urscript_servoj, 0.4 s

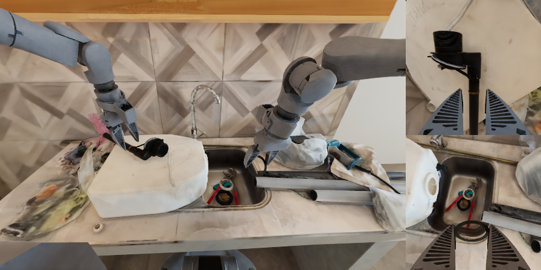R joints 34 -63 -120 -124 156 -37 -61, 234 -170 172, 31 7 -95, 20 -98 -1, 73. L joints -53 51 150 -94 -18 -9 -59, 323 325 199, 21 0 -98, -80 57 -17, 51. Base. Camera -235 25 560, 86 0 -50, 0 -100 0
servoj([0.6020, -1.1026, -2.0911, -2.1606, 2.7215, -0.6439, -1.0564]) # right
rq_move(99) # right
servoj([-0.9268, 0.8898, 2.6247, -1.6335, -0.3090, -0.1562, -1.0282]) # left
rq_move(146) # left
set_base([0.000, 0.000, 0.0000])

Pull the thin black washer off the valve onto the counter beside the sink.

servoj([0.7236, -1.1171, -2.2517, -2.0868, 2.7265, -0.7668, -0.9922]) # right
rq_move(106) # right
servoj([-0.9883, 0.8884, 2.6527, -1.6390, -0.3445, -0.1749, -1.0615]) # left
rq_move(144) # left
set_base([0.000, 0.000, -0.0001])
